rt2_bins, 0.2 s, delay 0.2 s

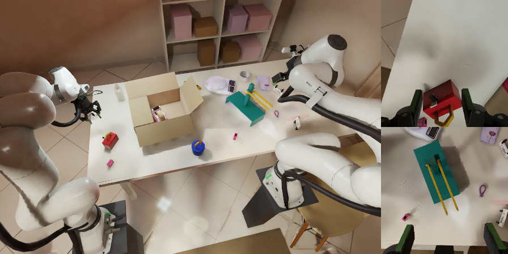R 346 -529 392, 45 1 -89, 3 -100 0, 85. L 551 461 128, -14 -17 -98, 45 -89 8, 50. Camera -306 84 1084, 57 -13 -81, -23 -97 0

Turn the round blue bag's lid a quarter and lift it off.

0 128 128 128 128 128 128 1 113 111 130 137 121 123 77
